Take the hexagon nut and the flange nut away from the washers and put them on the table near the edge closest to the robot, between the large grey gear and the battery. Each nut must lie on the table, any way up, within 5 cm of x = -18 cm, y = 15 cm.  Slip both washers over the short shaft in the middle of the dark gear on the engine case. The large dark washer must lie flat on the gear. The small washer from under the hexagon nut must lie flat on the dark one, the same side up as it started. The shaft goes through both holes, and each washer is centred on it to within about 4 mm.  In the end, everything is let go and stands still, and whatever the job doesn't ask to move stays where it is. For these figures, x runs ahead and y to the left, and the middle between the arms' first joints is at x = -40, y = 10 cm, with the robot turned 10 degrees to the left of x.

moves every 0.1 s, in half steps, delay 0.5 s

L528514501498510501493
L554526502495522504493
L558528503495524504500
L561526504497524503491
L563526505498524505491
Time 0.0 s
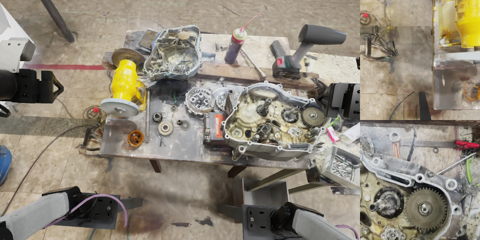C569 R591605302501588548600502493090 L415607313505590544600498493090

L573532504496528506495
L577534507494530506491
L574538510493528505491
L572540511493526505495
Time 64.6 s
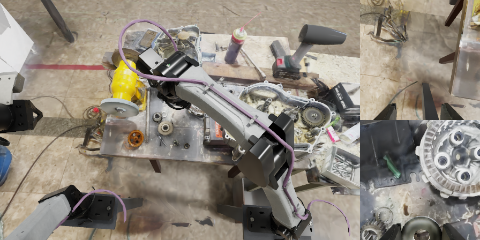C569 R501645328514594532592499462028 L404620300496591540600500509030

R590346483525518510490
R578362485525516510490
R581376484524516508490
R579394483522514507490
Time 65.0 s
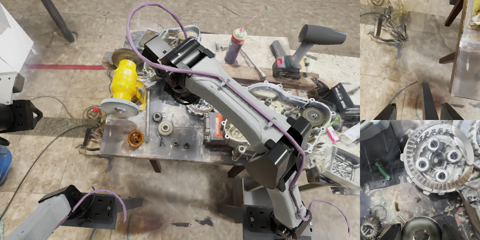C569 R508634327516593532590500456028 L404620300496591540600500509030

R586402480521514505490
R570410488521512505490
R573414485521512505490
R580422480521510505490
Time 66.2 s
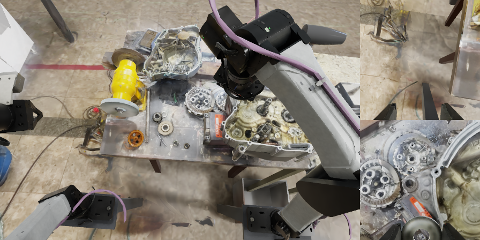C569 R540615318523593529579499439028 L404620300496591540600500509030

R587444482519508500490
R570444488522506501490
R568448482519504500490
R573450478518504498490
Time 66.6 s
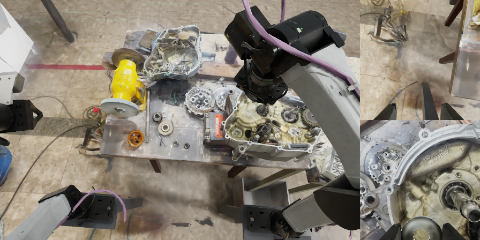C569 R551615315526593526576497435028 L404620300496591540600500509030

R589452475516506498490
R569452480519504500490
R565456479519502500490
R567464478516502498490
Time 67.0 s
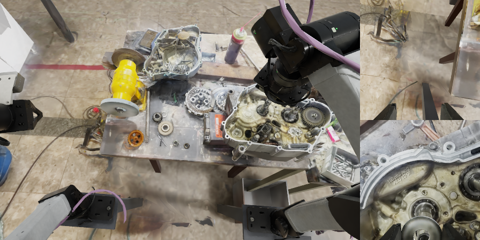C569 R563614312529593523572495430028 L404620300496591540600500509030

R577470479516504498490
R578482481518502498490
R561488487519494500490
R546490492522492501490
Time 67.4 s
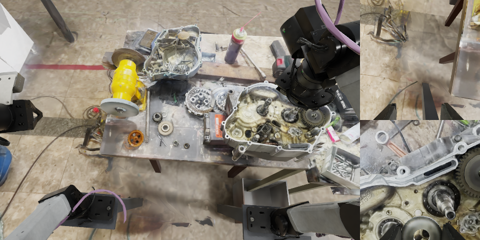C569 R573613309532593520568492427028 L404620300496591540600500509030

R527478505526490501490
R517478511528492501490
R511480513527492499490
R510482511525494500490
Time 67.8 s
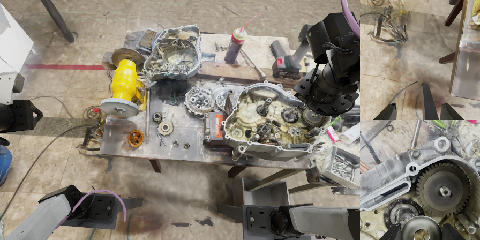C569 R587618303534593512564487424028 L404620300496591540600500509030

R510480511525496500490
R510474511527496499490
R508472510527496499490
R508472510527496499490
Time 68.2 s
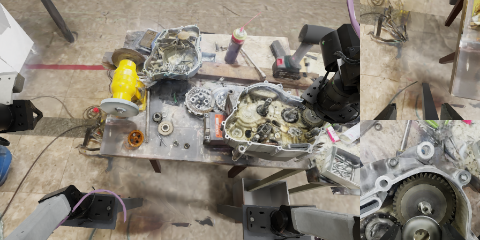C569 R590622302532594512565487425028 L404620300496591540600500509030

R508474512527498499490
R508476510525498498490
R506476511523498498490
R505474509521498499490
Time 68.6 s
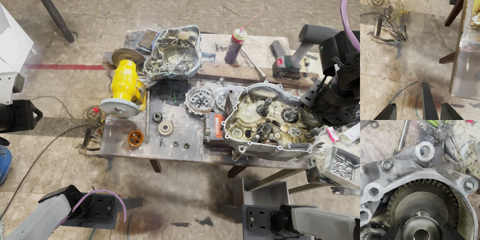C569 R591625302532594511566487426028 L404620300496591540600500509030

R505474509518498498490
R505474509518498498490
R505474509518498498490
R505476507516498498490
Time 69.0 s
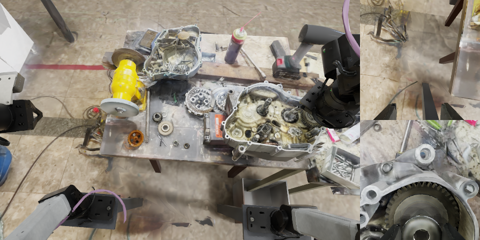C569 R591625302532594515566489426028 L404620300496591540600500509030

R503476508515500499490
R500480506510500499490
R499488504
R499494504
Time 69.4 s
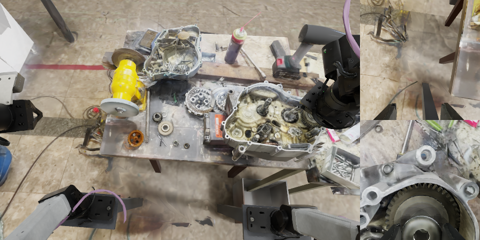C569 R592624303532593517566491426028 L404620300496591540600500509030

R501494504
R501494502
R501494502
R501494502
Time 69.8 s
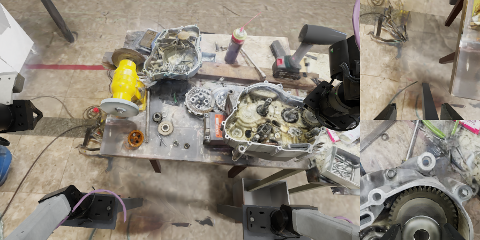C569 R592622303532592522567494426028 L404620300496591540600500509030

R501496502
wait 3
R503508497498500501490
R505514496494502500490
R505516496494502500490
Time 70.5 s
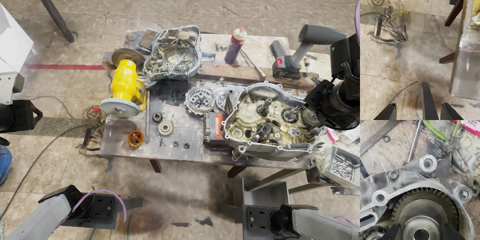C569 R592622304532592523567495425028 L404620300496591540600500509030

R505518496494502500490
R505520496492502501490
R503524497492500501490
R502526495490500501490
R502530495487500500490
R502534495487500500490
R502536495485500501490
R502536495485500501490
R502532495487500500490
R502528495489500500490
R502526495490500501490
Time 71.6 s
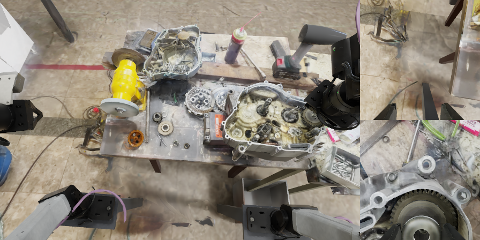C569 R592623304532592521566494425028 L404620300496591540600500509030

R502524495490500501490
R502524495490500501490
R502524495492500501490
R500520494492500501490
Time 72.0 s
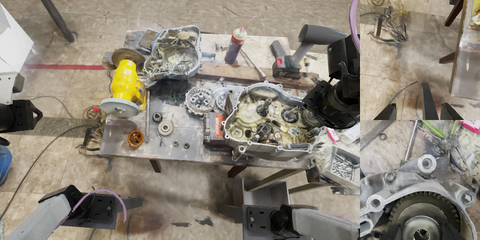C569 R593624304532593519566493425028 L404620300496591540600500509030

R501512496
R500506500
hold
hold
hold
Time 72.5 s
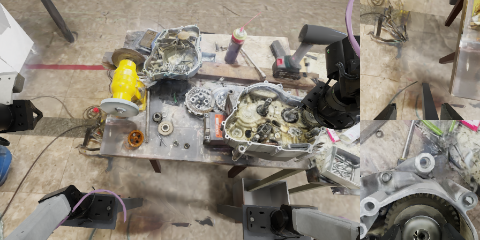C569 R593626303532593516566490425028 L404620300496591540600500509030

hold
R498500501500500500514
R500500500500500500507
R500500500500500500505
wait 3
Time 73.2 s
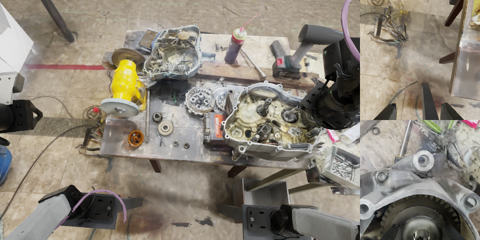C569 R593627303532593515566490425028 L404620300496591540600500509030

hold
R498486501506500500500
R496472501513500500500
R494450502521498499500
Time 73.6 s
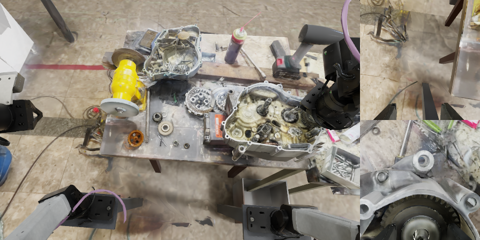C569 R593627303532593516566490425034 L404620300496591540600500509030

R494430502529498498500
R492406503528500496500
R489390506525502493500
R491416503516502492500
R495454493506504494500
R502490487497504497500
R503492490
R502490495
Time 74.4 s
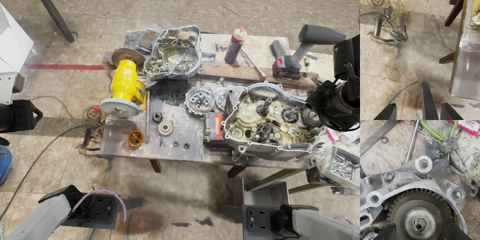C569 R592614305533590529567499425034 L404620300496591540600500509030

R501490497
R502488499
R500490500
R500494500
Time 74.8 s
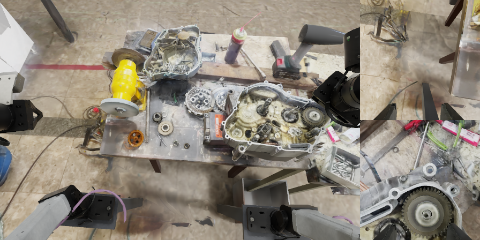C569 R591612304534590528566498425034 L404620300496591540600500509030

hold
hold
hold
hold
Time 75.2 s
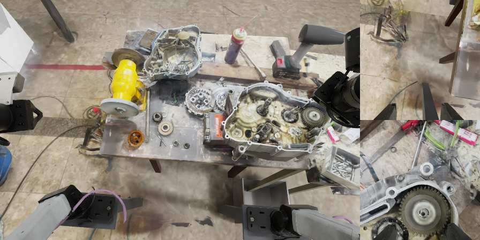C569 R592611304535589528565498424034 L404620300496591540600500509030

hold
hold
hold
hold
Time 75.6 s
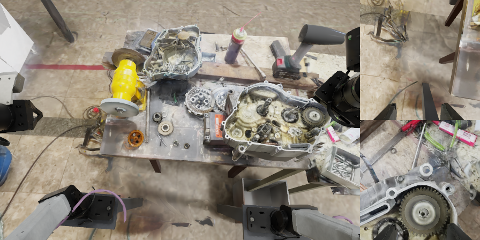C569 R592611303535589528565498424034 L404620300496591540600500509030

hold
hold
hold
hold
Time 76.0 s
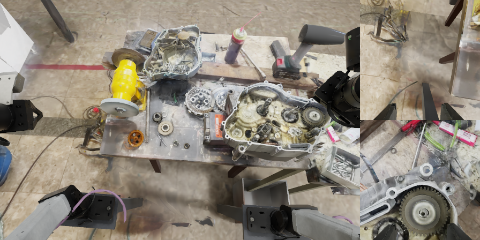C569 R592611303535589528565498424034 L404620300496591540600500509030

hold
hold
hold
hold
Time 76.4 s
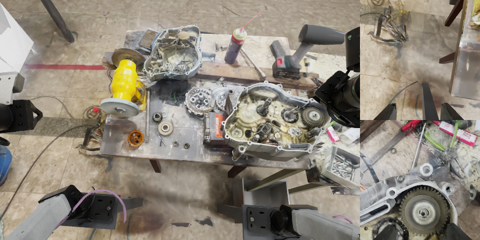C569 R592611303535589528565498424034 L404620300496591540600500509030

done
